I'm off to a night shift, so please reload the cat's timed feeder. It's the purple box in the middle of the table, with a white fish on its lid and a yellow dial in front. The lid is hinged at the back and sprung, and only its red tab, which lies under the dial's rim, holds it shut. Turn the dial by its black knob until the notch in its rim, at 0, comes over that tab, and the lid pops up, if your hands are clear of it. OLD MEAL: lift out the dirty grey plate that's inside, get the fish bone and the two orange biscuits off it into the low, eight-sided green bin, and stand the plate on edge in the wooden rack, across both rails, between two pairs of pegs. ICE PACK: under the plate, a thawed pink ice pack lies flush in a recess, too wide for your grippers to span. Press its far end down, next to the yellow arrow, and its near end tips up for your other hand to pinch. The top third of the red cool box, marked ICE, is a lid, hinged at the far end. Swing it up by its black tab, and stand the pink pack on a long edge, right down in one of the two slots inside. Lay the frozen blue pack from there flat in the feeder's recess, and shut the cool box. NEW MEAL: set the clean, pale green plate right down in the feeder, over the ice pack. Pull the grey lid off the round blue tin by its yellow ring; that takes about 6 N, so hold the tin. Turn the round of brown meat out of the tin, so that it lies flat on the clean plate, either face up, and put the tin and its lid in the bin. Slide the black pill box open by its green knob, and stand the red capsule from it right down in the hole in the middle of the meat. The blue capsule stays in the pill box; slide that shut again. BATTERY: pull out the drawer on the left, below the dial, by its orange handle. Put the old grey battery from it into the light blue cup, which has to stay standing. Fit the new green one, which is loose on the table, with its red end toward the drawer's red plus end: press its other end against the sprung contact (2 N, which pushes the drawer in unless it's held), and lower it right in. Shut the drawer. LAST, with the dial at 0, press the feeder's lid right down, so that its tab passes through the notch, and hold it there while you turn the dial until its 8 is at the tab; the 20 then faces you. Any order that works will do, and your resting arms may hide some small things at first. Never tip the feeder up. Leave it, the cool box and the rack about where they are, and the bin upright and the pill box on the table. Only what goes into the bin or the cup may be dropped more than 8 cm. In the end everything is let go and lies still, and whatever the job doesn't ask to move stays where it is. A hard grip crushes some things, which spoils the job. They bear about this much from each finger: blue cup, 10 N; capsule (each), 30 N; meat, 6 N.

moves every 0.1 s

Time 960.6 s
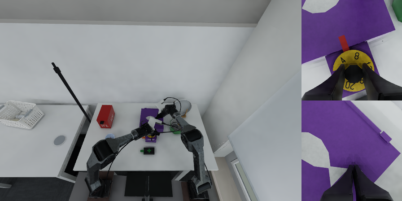C549 R522714397474590535576496565000 L504713357511592538595501470026

R501520489493499498500 L498497507502461499500
R502520489493499498500 L497498504501461499500
R501520489492499498500 L498499503501468500500
R502520489492499498500 L498500501501474500500
R502520489493499498500 L498500501502485501500
